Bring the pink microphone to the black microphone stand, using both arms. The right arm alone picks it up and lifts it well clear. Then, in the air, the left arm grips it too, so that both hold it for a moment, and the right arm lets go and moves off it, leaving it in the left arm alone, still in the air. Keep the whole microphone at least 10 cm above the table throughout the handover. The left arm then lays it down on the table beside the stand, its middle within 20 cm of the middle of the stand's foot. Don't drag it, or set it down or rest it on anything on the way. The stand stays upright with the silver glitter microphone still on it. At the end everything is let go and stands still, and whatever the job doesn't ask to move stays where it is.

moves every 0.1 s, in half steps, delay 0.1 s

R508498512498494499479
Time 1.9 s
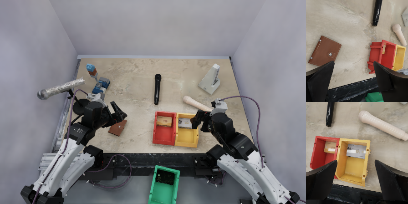C561 R554692332481554582597525506086 L453696338534565568585448507086

R517498527495488496479
R527498543493474492485
R518494551492456491500
R506488556498436490500
R497474562503424490500
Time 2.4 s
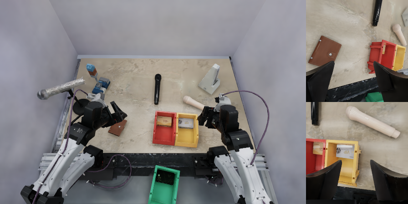C561 R564698338484567572598522502066 L453696338534565568585448507086

R496470563509420489500
R501472562513422487500
R508482560514426486500
R515490555513430484500
R516496551511432483500
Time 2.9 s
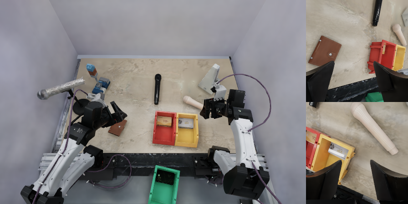C561 R567701348462574556591518537066 L453696338534565568585448507086

R517500549509434482500
R519510546508436481500
R522516543507438482500
R525524543507440482500
R524526540507444482500
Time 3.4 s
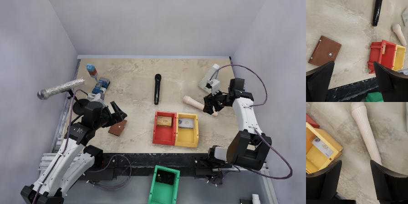C561 R573707357455580540575510566066 L453696338534565568585448507086

R515516530507454488500
R512512523508464491500
R512508520509472492500
R512510520506476492500
R512510517505480494500
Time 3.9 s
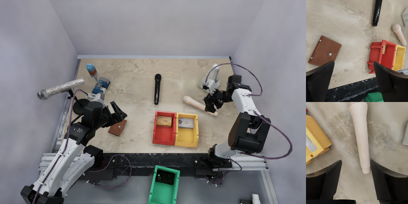C561 R576714361452583529559506581066 L453696338534565568585448507086

R512506520505484494500
R512500517507486495500
R512498520508488493500
R512500520507488495500
R514500521507490495500
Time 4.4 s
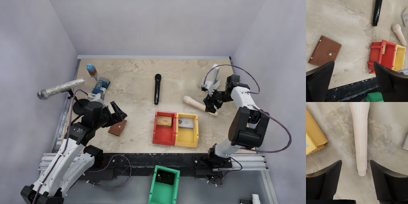C561 R577717362452584526554504584066 L453696338534565568585448507086

R511496519507492495500
R510492516505494497500
R507488513507496498500
R507486513507496498500
R506486512
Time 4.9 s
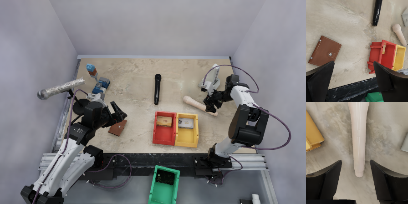C561 R578718363452584526551503586066 L453696338534565568585448507086

R505486509
R505488509
R502492504
R500496500
R498500496
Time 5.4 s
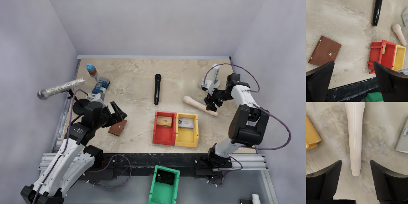C561 R578717365453584528550500586066 L453696338534565568585448507086

R498500496
R498500496
hold
R498522496
R497544497
R497562495
R495574493
R494568495
R496556499
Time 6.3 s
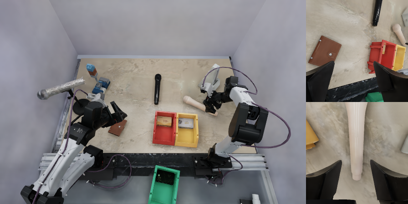C561 R578724364453584526550501586066 L453697338534565568585448507086

R494546501
R496536499
R494534498
R494534495
R492536491
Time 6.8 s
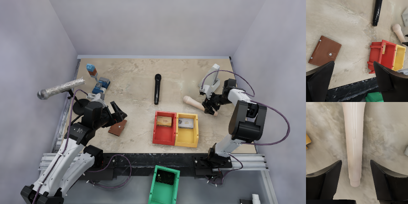C561 R579729365453584528550499586066 L453697338534565568585448507086

R490538490
R492536491
R492528491
R492524491
R490518490
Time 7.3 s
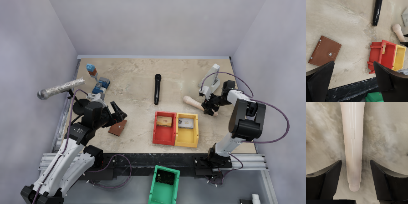C561 R579731365453584529550499586066 L453697338534565568585448507086

R492518488
R490518487
R490518487
R492516488
R495510493
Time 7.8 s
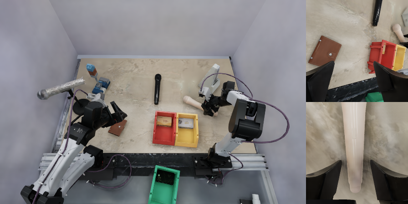C561 R579733364453584528550500586066 L453697338534565568585448507086

R496504499
hold
hold
hold
hold
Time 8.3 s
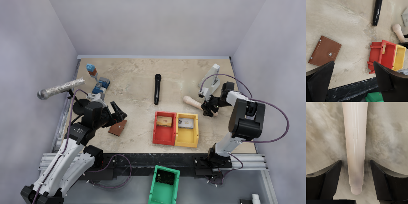C561 R578734364453584528551500586066 L453697338534565568585448507086

hold
hold
hold
R500500500499500502460 L500500500500500500480
R500500497497500500460 L500500500500500500480
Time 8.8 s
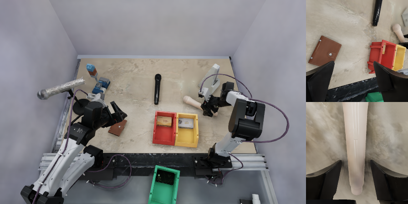C561 R578734364453584528551500586054 L453697338534565568585448507081

R500500500499500502460 L500500500500500500486
R500500500499500502464
R500500500500500500464
R500500500500500500464
hold
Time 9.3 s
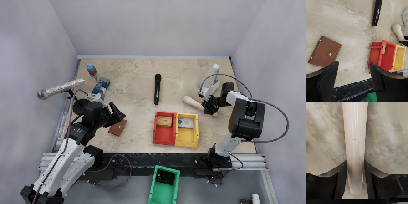C561 R578734364453584528551500586036 L453697338534565568585448507067

R500486500 L505496507
R498474499 L510494513
R494444501499502502490 L517486524497498497500
R489414501 L526474534498498496500
R491418508 L522464536503496493500
R480406512502508501490 L526448541509496489500
R469404506495514503490 L526442544510494488500
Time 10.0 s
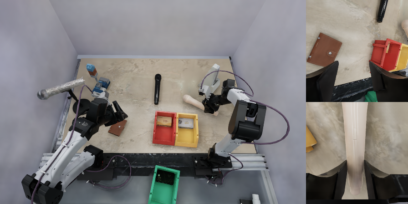C561 R576725363452584525552505585036 L455700340533572561586451512067

R462400503488518506490 L529438547510494488500
R450398501485524509490 L536436552508494486500
R444402496483528512490 L537444553506494487500
R447418493483528512490 L532446546506494487500
R439424492482530513490 L534444548505494484500
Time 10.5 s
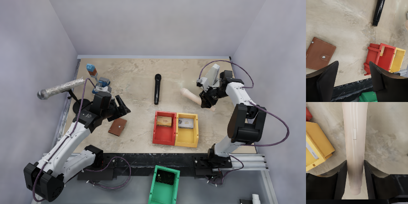C561 R567713363449584520560517578036 L459697346533574559585450515067

R431426493482532516490 L537440550507496482500
R437432498487528516490 L536444544505496484500
R429432502489528517490 L538446546504496483500
R423432503491530521490 L539444544502496481500
R427434505494528521490 L539446541504498483500
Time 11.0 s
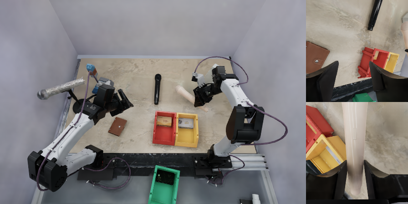C561 R555707361447584515569533564036 L463694352534574558583447519067

R418434506495528522490 L540446543504498483500
R413432512498530524490 L539448541502498481500
R412434517501528524490 L540448540502498481500
R405436519503528525490 L541450541502498481500
R404438520504528527490 L540450540502498481500
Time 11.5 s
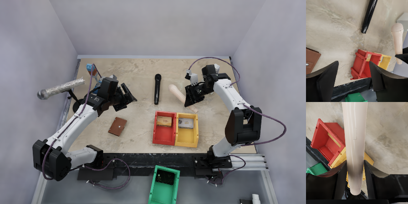C561 R540703359442581513575546548036 L468692357537575555580444522067

R403442519504528527490 L541450541502498481500
R398448515504528527490 L543448542502498481500
R398454513503526528490 L541450541504498483500
R400458512504526527490 L541450541504500483500
R401458515506524525490 L543452539504500483500
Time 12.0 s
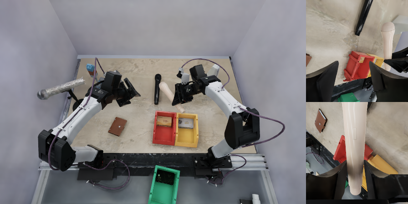C561 R520699357435575515575558533036 L473690364540575552576441526067

R401458518508524525490 L543452539504500483500
R408458521511524522490 L541452538504498483500
R433462526515520517490 L535454530505500484500
R445464527514518514490 L533456529506500487500
R452466531516516513490 L530456527506500487500
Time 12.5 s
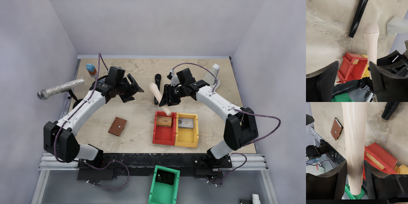C561 R506697356431570518572564525036 L477689367543575551574439528067

R453470526517514511490 L530458527507500488500
R456474526515512510490 L527460524507500488500
R463478527515512510490 L525460520506500489500
R469480529514510508490 L524458522507500488500
R472480529515508507490 L524458522509500489500
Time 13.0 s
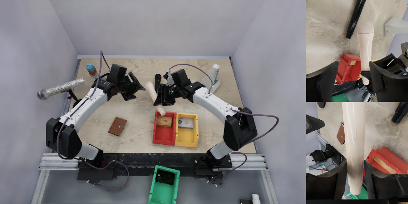C561 R499696356430569520572567521036 L479688370544575550573438529067

R472480526515508507490 L522462518508500491500
R472478526517508508490 L522462518508500491500
R470472527518506509490 L522460520508500491500
R479474529518506509490 L519462518508500491500
R485476529518506507490 L517462517508500491500
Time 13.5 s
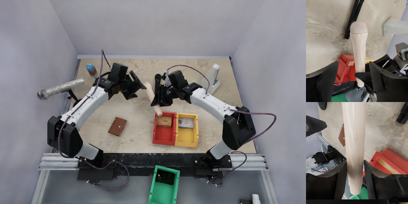C561 R496696355430568521571567519036 L480687371544574550573438529067

R487476528518506507490 L516464513508500491500
R489476527518504507490 L516464513508500491500
R489474527518504507490 L516464513508500491500
R489476527518504507490 L516464513508500491500
R490476525518502507490 L514468511506500492500
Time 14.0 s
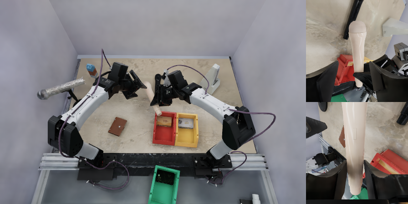C561 R496696356430568523572567519036 L481686372545573551572436528067

R492478519513502506490 L509478508505500494500
R496482512509500505490 L506490502
R498486506506500502490
R499488502
R500490500
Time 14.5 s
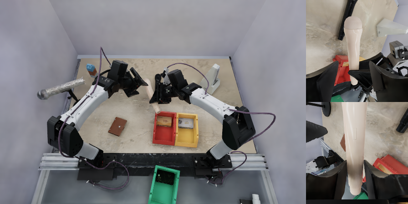C561 R495695359429565527571567522036 L482683373547571553570434527067

R500490500
R498490499
R498490499
R500490500
R500490500
R500492500
R500494500
hold
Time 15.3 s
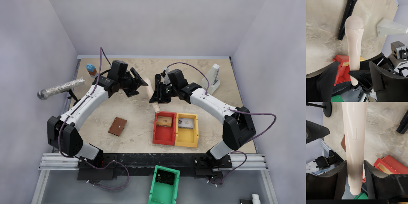C561 R495693359429565528570567523036 L482683373547571553570434527067

hold
R503504497
R503504497
R501504498
hold
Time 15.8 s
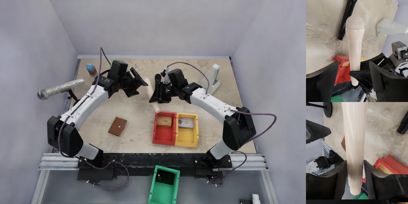C561 R495693359429565528570567523036 L482683373547571553570434527067

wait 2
L514520514494508498500
L527536524490512497500
L531540528488514496500
L534534528493514497500
L530514527501512496500
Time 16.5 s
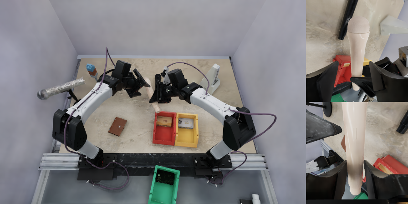C561 R495693359429565528570567523036 L486691375549575544571436530067

L529502528505510494500
L526500528505508497500
L522504523504508498500
L519502521504506498500
L517500517504508498500
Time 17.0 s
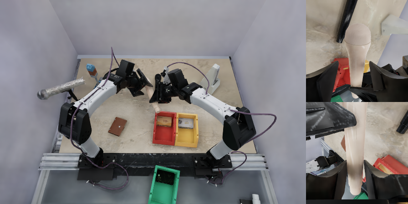C561 R495693359429565528570567523036 L489694378551575543570435529067

L517500517504506498500
L519500515504506498500
L517500514504506498500
L514496511504506498500
L510492510504506498500
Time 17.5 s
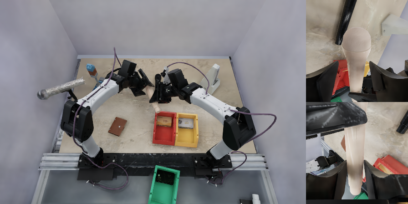C561 R495693359429565528570567523036 L491696380552574542571435528067

L508490509504506498500
L508488509504504498500
L507490508504504498500
L505492507
L503496503
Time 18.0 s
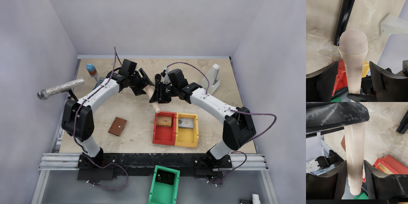C561 R495693359429565528570567523036 L492695381553573543570434526067

hold
hold
hold
L500500500500500500460
L500500500500500500460
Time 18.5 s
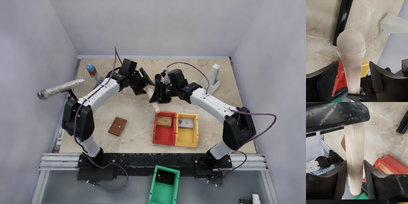C561 R495693359429565528570567523036 L492695381553573543570434525056

L500500500500500500460
L500500500498500499460
L500500500500500500460
L500500500500500500460
hold
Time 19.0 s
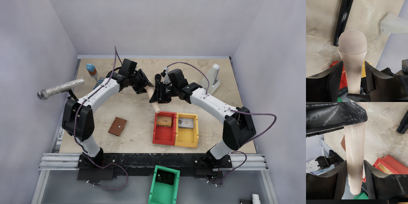C561 R495693359429565528570567523036 L492695381553573543571434525046

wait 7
R500500500499500502530
R501500498500500500530
R501500498500500500528
hold
R521484493
R538468487
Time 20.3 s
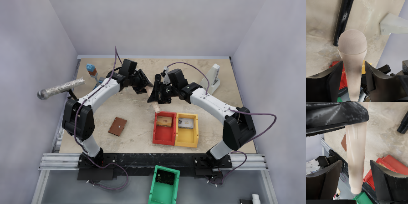C561 R495693359429565527570568523065 L492695381553573542571434526046

R559450478
R575436470
R578434467
R576436463 L485498496499502502490
R574442459 L471498492499506502490
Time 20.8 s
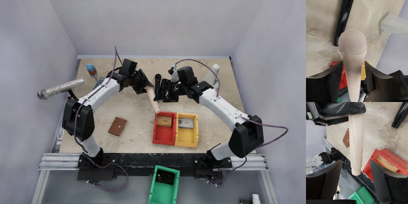C561 R505683356428563530569568524065 L492695381553573542571434525046

R574448459494496498500 L462498487499508504490
R553466463494496498500 L435500481498514509490
R532484469493496497500 L413500474496520515490
R513498474493496497500 L414498467496522515490
R508504481493498497500 L409496463496528517490
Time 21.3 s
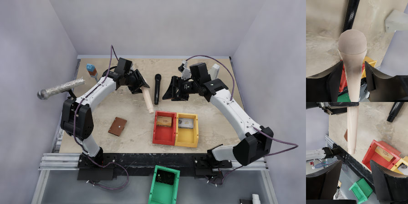C561 R514676353428563529569568524065 L481698380552577536577439520046

R508502486 L412492460498534519490
R506500489 L425488463499534517490
R505498491 L419494463498538522490
R504496495 L417504459496542525490
R503496497 L414514460496548527490
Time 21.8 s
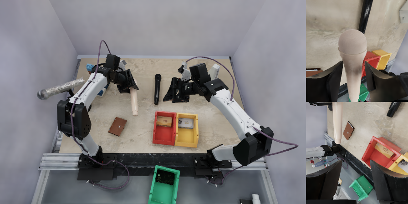C561 R514676351429565527570568523065 L468695378549582530585447505046

R503496500 L410526461493550531490
L414538460492550532490
L419538461492550532490
L420538462495550532490
L420538469499550533490
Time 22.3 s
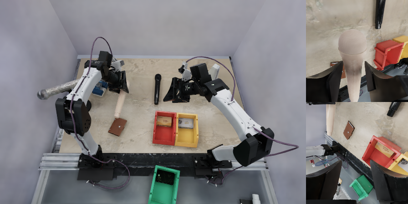C561 R514676351429565527570568523065 L455698376543588520590461479046

L420540472501550534490
L420542475504548534490
L424548477504548534490
L425554476507548533490
L427568472505548532490
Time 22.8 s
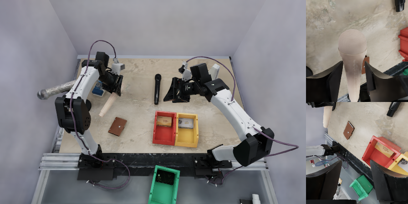C561 R515676351429565527570568523065 L443704375532593517583481448046

L429576471505548532490
L431580481512546530490
L436584487517546527490
L449562490514534521490
L459554493512522514490
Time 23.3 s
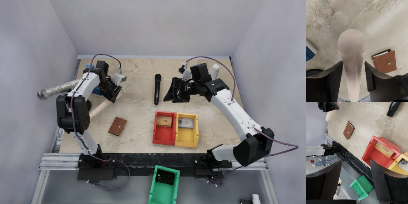C561 R515676351429565527570568523065 L435719373524596514569493428046

L470546499510512510490
L473554492505506509490
L475554483499502507490
L478548482498500506490
L477544481495498506490
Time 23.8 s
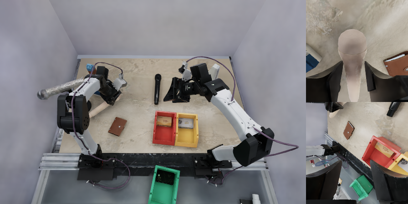C561 R515676351429565527570568523065 L433725375523595520564501423046

L478544477492498507490
L480540474491498505490
L481542469488498506490
L482542468488496506490
L484544466488496506490
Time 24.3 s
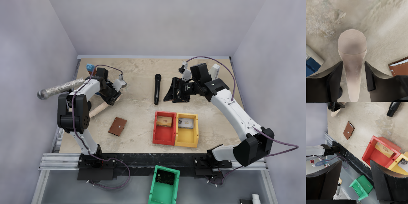C561 R515676351429565527570568523065 L433728377523595523564503423046

L483546463486496504490
L482540465486496504490
L484534466486496504490
L484528466488496506490
L485526465486496504490
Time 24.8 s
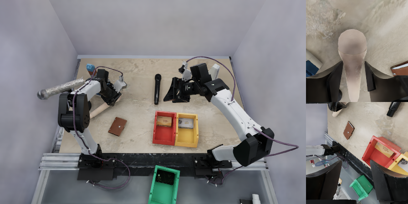C561 R515676351429565527570568523065 L433730377523595523564503423046

L483526463485496506490
L484526462485496506490
L486524466486496504490
L488516473489498504490
L494508482493498502490
